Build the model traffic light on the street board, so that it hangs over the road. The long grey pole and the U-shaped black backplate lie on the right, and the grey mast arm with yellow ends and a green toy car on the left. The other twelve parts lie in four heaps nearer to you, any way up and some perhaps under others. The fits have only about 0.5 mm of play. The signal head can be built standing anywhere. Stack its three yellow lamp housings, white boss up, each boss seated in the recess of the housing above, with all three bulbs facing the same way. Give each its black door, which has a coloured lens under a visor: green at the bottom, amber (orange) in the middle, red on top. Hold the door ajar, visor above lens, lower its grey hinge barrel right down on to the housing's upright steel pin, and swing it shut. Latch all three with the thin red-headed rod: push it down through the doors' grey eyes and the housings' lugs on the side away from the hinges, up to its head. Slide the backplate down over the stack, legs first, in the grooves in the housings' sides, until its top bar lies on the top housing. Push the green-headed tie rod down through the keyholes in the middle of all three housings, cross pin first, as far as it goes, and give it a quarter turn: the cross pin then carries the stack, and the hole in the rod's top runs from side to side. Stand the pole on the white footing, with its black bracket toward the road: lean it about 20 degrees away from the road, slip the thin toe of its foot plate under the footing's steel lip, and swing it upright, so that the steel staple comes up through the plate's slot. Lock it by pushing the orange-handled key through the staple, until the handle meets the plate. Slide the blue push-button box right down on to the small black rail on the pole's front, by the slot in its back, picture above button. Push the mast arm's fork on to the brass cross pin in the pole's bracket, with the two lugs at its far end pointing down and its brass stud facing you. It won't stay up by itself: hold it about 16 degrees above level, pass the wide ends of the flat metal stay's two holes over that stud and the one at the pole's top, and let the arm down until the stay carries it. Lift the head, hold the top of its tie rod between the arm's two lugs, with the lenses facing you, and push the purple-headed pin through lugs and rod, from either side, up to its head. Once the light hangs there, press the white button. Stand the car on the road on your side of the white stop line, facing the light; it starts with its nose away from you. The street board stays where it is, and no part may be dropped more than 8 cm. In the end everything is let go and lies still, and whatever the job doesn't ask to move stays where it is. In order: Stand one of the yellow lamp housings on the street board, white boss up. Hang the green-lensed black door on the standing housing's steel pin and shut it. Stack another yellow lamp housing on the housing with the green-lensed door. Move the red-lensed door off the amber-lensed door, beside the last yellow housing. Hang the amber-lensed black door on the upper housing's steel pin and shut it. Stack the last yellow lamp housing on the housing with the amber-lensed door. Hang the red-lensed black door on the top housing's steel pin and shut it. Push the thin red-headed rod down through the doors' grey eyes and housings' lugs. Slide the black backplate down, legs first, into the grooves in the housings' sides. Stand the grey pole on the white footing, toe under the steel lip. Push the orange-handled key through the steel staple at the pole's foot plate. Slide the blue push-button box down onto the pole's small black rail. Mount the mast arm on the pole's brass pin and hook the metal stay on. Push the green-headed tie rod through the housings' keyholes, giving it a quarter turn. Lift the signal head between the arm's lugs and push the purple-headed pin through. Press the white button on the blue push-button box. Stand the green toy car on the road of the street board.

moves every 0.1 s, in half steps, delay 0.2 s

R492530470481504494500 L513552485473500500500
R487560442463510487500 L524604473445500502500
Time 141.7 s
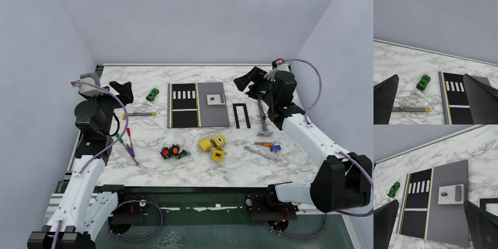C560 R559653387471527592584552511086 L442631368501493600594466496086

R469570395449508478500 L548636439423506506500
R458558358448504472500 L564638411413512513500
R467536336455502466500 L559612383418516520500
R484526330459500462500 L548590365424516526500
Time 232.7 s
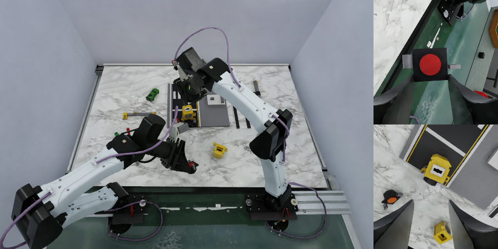C560 R504662369471587541582500557044 L507666299582557489547424455043

L528542507451436573490
L523558529463430574490
L515572548473426573490
L507580556481424571490
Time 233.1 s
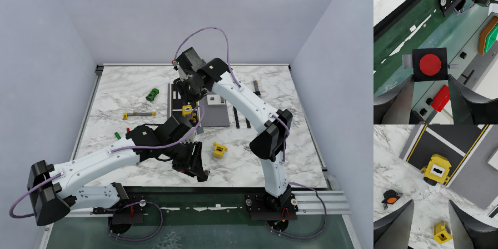C560 R504662369471587541582500557044 L515667297564576486574435486043

L494590570490420571490
L485594579497418571490
L475600586503420570490
L467602592509422569490
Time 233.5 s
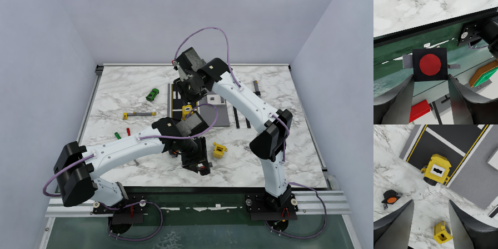C560 R504662369471587541582500557044 L518679307539592496591462519043

L465598588511432559490
L463592585512442552490
L465578555509462536490
L469566528503478525490
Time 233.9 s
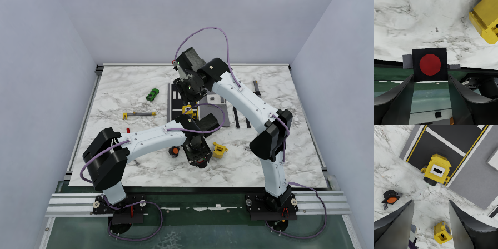C560 R504662369471587541582500557044 L517695318513599504588487546043

L475542508503490516490
L479526502503494512490
L475522499503494512490
L472520498503494512490
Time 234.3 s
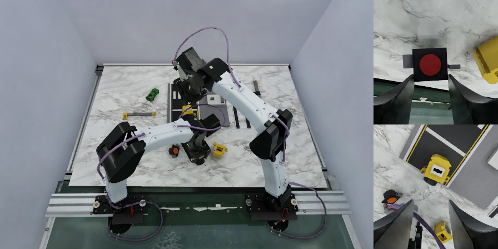C560 R504662369471587541582500557044 L517701322507600505585492551043

L471520496503494514490
L470520497503494514490
L474514497502494513490
L480510496502496508490
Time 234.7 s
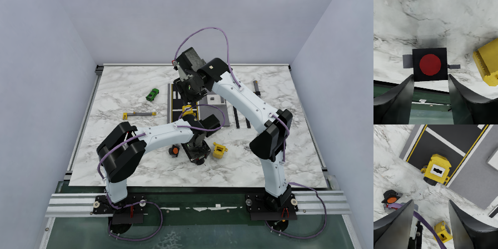C560 R504662369471587541582500557044 L516702322505600506585492552043

L489504496
L494500496
L499496498
L501496497
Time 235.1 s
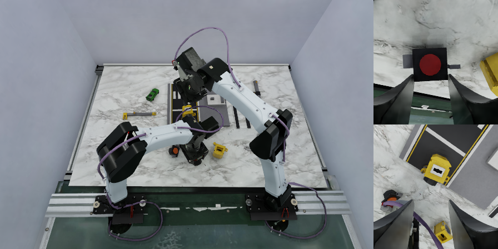C560 R504662369471587541582500557044 L513704322502600507584495554043

L501496497
L501496497
L502496499
L502496499
L502496499
L502496499
L502496499
L502502499
L502508499
L502510499
L503510501
L505506502
L505504502
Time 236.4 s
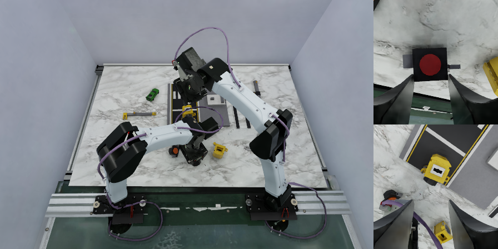C560 R504662369471587541582500557044 L512704322500600506584496554043

L507504501
L505504502
L505504502
L504504503
L503502501
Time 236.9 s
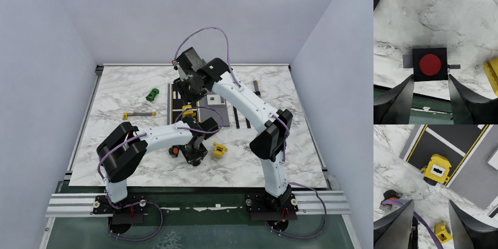C560 R504662369471587541582500557044 L513704322501600507584496554043

hold
hold
hold
R515484522504502503540 L499498498500500500518
